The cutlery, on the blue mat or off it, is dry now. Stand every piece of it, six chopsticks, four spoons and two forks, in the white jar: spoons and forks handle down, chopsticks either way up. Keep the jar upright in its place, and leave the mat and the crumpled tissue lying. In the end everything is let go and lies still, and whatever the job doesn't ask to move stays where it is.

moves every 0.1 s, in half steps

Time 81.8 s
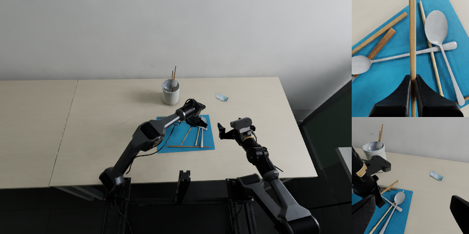C560 R566701359478544587597499525099 L528747378509599513587499450006

L498472499
L497488497
L498488499
L498488499
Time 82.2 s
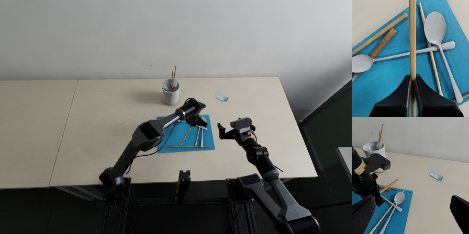C560 R566701359478544587597499525099 L528745378509599513587499450006

L500490500
L500492500
L502494501
hold
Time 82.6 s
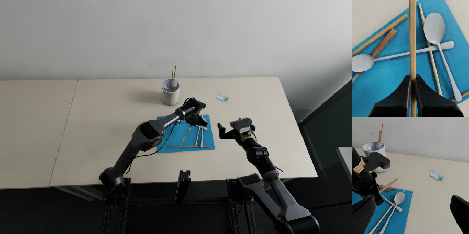C560 R566701359478544587597499525099 L528744378509599513587499450006

hold
hold
hold
L497466513509502489495
L497430526521502478495
